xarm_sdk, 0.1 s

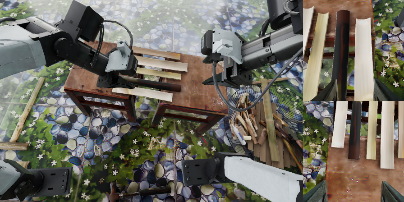R 245 -225 393, 21 51 -84, 98 -14 16, 59. L 274 -22 310, -7 -75 -66, -98 18 -9, 40. Camera 29 -47 714, 39 -8 -92, -6 -100 6
right.set_servo_cartesian([245.1, -224.8, 393.2, 169.2, -31.6, 87.7])
right.set_gripper_position(510)
left.set_servo_cartesian([273.6, -22.0, 310.5, -172.0, -48.1, -106.4])
left.set_gripper_position(343)

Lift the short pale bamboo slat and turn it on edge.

right.set_servo_cartesian([244.9, -224.9, 393.2, 169.2, -31.6, 87.7])
right.set_gripper_position(503)
left.set_servo_cartesian([269.0, -26.3, 294.3, -173.1, -46.2, -105.5])
left.set_gripper_position(337)
